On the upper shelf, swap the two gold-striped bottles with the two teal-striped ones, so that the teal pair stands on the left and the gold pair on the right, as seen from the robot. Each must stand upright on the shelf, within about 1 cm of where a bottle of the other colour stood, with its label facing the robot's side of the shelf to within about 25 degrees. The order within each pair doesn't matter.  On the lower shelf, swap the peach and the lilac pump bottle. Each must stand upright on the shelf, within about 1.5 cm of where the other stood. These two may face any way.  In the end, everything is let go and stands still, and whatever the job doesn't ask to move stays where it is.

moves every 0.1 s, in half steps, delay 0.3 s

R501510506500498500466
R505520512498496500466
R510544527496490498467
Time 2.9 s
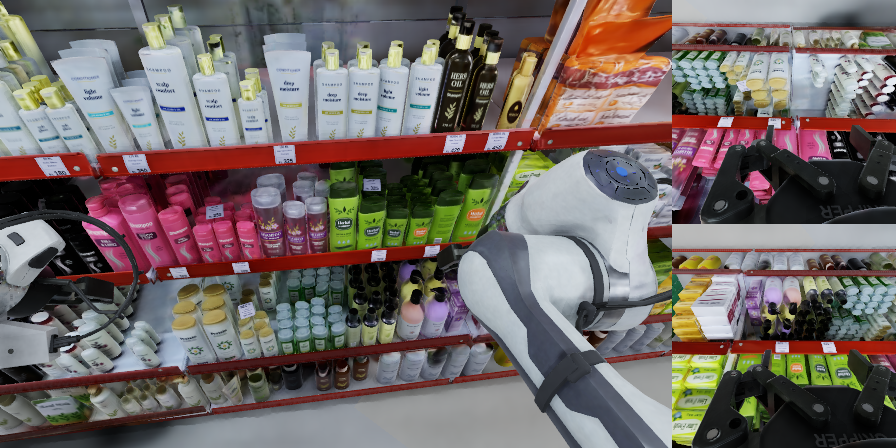C542 R558627359495589545401500489088e561580210 L390627338496589546401502486089e422581193

R516566544494486497483
R518566546494484497500
R519576552492484497500
R519578556492482495500
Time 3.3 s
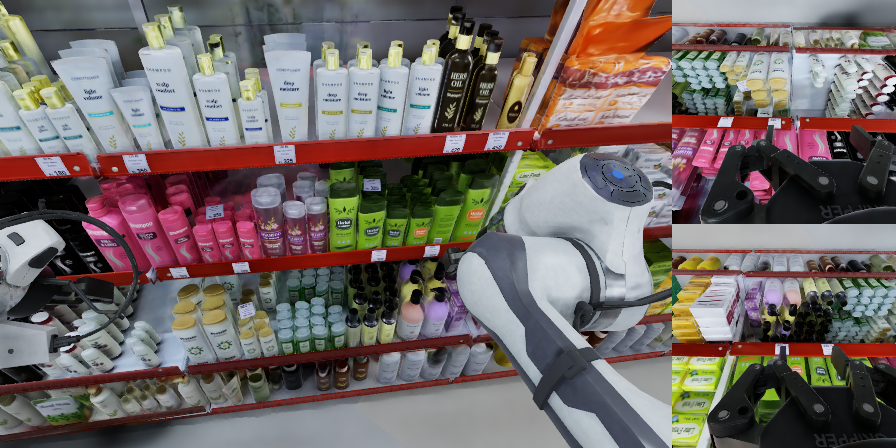C542 R558630360494590544401500487055e561579211 L390627338496589546401502486089e422581193

R519582558492480495500
R516566548494482495500
R516568548494482495500
R517568552494482495500
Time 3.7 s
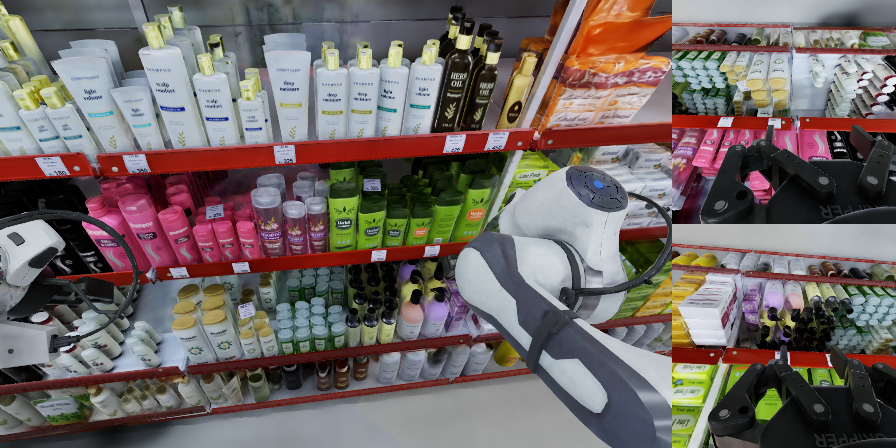C542 R561641366491591540402500480054e563571220 L390627338496589546401502486089e422581193

R521574558492480495500
R520558550494484495500
R521562556492484495500
R523566560493484493500
